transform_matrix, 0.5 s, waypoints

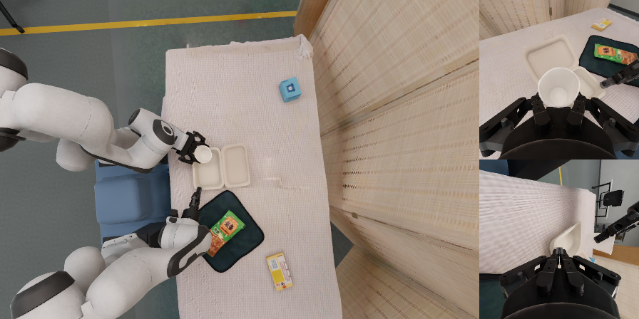R 325 11 58, 23 78 -59, 17 56 81, 2. L 365 171 114, 56 -36 -74, -54 -84 1, 58. Camera 508 61 1140, 1 7 -100, 100 -9 1
right matrix: -0.959 0.171 0.225 0.325 0.283 0.562 0.777 0.011 0.006 0.809 -0.587 0.058; gripper: 0.002
left matrix: 0.630 -0.539 0.560 0.365 -0.397 -0.842 -0.364 0.171 0.668 0.007 -0.744 0.114; gripper: 0.058

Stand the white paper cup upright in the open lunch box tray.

right matrix: -0.959 0.171 0.225 0.325 0.283 0.562 0.777 0.010 0.006 0.809 -0.587 0.058; gripper: 0.000
left matrix: 0.579 -0.628 0.520 0.358 -0.463 -0.779 -0.424 0.125 0.671 0.005 -0.741 0.090
